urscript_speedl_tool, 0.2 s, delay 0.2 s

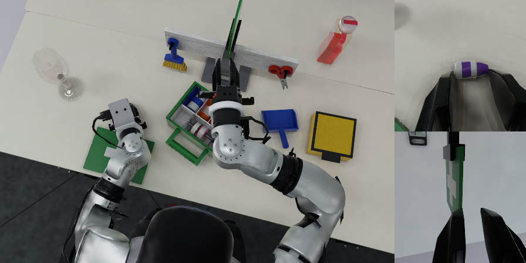R 52 663 307, 0 12 99, -100 0 0, 14. L -189 932 307, -29 51 81, 94 0 33, 32. Camera 940, 0 97 26, 100 0 0

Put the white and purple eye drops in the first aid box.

speedl(in_tool([0.000, 0.000, 0.000, 0.00, 0.00, 0.00]), a=5) # right
rq_move(206) # right
speedl(in_tool([0.000, 0.000, 0.000, 0.02, -0.01, 0.00]), a=5) # left
rq_move(254) # left
